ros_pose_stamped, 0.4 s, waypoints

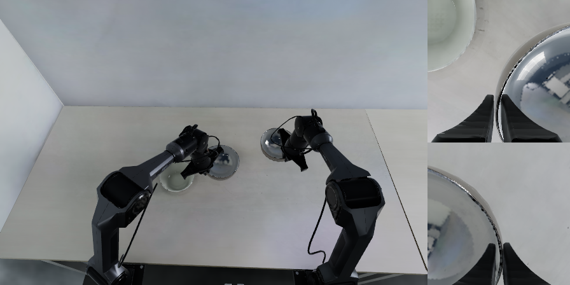R 396 -242 124, 9 5 -100, -91 -40 -10, 6. L 343 54 117, 5 -10 -99, 59 -80 11, 5. Camera -88 4 936, 56 2 -83, 2 -100 -1
right_pose: {position: {x: 0.3965, y: -0.2417, z: 0.1243}, orientation: {x: -0.835, y: 0.547, z: -0.024, w: 0.043}}
right_gripper: {position: 0.0057}
left_pose: {position: {x: 0.3430, y: 0.0544, z: 0.1170}, orientation: {x: 0.948, y: 0.314, z: 0.006, w: 0.056}}
left_gripper: {position: 0.0055}

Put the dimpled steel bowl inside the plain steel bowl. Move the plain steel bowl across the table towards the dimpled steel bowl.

right_pose: {position: {x: 0.3967, y: -0.2417, z: 0.1244}, orientation: {x: -0.835, y: 0.547, z: -0.024, w: 0.044}}
right_gripper: {position: 0.0000}
left_pose: {position: {x: 0.3226, y: 0.0044, z: 0.1069}, orientation: {x: 0.965, y: 0.255, z: 0.012, w: 0.064}}
left_gripper: {position: 0.0000}
